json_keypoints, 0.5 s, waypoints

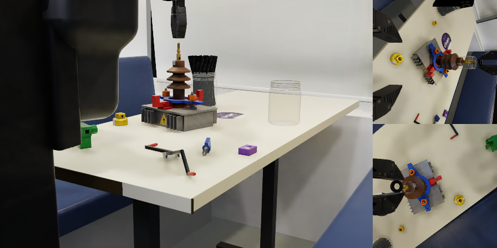R 483 71 288, 0 -1 -100, 61 79 -1, 25. L 313 302 204, 46 -64 -61, -81 -59 0, 84. Camera -680 -699 297, 83 53 -21, 54 -84 0
{"right": {"points": [483.7, 71.3, 408.1, 469.3, 52.8, 288.2, 497.1, 88.5, 287.9]}, "left": {"points": [257.4, 378.5, 277.4, 270.7, 271.3, 203.6, 355.2, 332.5, 203.7]}}

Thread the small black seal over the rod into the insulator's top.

{"right": {"points": [485.9, 75.6, 399.8, 475.6, 62.0, 279.9, 495.9, 88.0, 279.7]}, "left": {"points": [257.2, 378.6, 277.3, 270.5, 271.2, 203.5, 355.3, 333.0, 203.5]}}
